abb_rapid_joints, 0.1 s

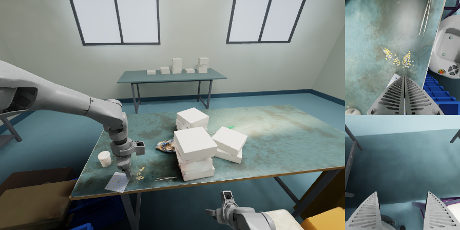R joints -67 0 0 -102 -1 -55 1, 438 -224 -193, 50 1 -87, 1 -100 0, 119. L joints -55 39 136 -94 -63 47 -30, 499 247 25, 0 1 -100, -95 -31 0, 0. Base. Camera 44 27 655, 86 0 -50, 0 -100 0
T_ROB_R: MoveAbsJ [-66.8,0.5,-0.2,-101.8,-0.8,-55.1,0.6], vmax, fine, tool0;
T_ROB_R: g_MoveTo 118.6;
T_ROB_L: MoveAbsJ [-54.9,38.6,135.9,-94.1,-63.0,47.0,-29.8], vmax, fine, tool0;
T_ROB_L: g_MoveTo 0.0;
Set_base [0.0,0.0,0.0];

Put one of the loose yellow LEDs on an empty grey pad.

T_ROB_R: g_MoveTo 119.3;
T_ROB_L: MoveAbsJ [-56.5,39.7,138.0,-96.3,-59.5,44.2,-31.6], vmax, fine, tool0;
Set_base [-0.3,0.0,0.0];
